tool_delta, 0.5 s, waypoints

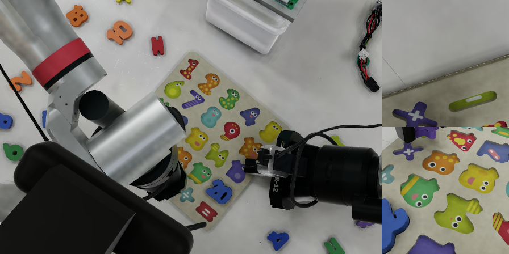R 106 806 79, -81 56 15, 17 0 98, 0. L -46 789 84, 11 99 2, -48 4 88, 32. Camera 826, 0 98 18, 100 0 0

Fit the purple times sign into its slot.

R497499500500499500500 L505482503502497540489
